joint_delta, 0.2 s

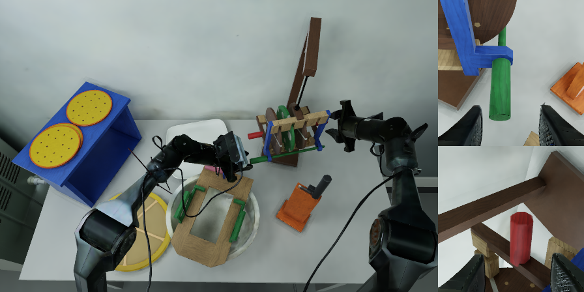R joints -18 109 -94 43 53 35, 503 -321 228, 63 38 -68, -67 -18 -72, 41. L joints -27 116 -95 -61 49 84, 399 -72 191, 17 -80 -58, -98 -21 0, 35. Camera -2 -11 944, 51 2 -86, 0 -100 -2

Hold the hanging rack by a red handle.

R498505506508489493501 L500500500500500500501
